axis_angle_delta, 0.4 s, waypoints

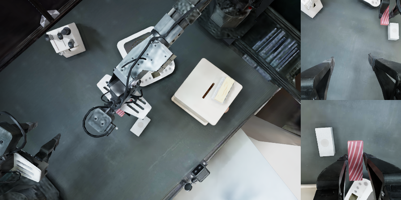R 0 27 92, -4 26 -96, 99 14 0, 24. L 76 209 198, 19 -63 -75, -96 -29 0, 61. Camera -103 15 717, 10 -9 -99, -70 -71 0

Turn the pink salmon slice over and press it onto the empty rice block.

right position: -0.6 0.1 0.1; rotation: -0.48 -0.21 0.85 0.7; gripper: 0.0
left position: 0.1 -0.4 0.3; rotation: -0.69 0.53 0.49 0.6; gripper: 6.2
